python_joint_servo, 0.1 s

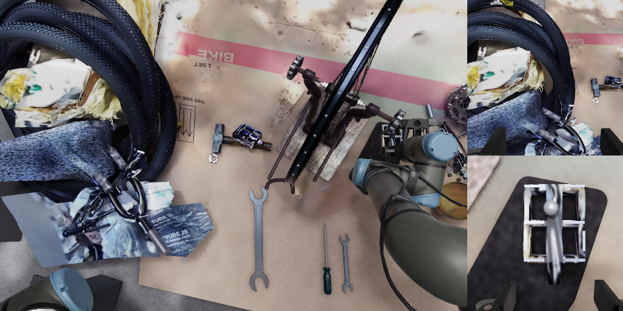R joints -88 -158 -84 -19 92 -10, 729 -483 62, 19 3 -98, 22 -98 1, 73. L joints -47 -53 -110 -86 71 39, 375 434 752, 49 -1 -87, 0 -100 1, 87. Camera 381 -141 1217, 17 17 -97, 26 -96 -12
right.servo_j([-1.537, -2.759, -1.458, -0.334, 1.608, -0.183])
right.gripper.move(0.073)
left.servo_j([-0.814, -0.927, -1.914, -1.498, 1.240, 0.688])
left.gripper.move(0.087)

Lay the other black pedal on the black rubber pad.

right.servo_j([-1.518, -2.691, -1.552, -0.340, 1.600, -0.230])
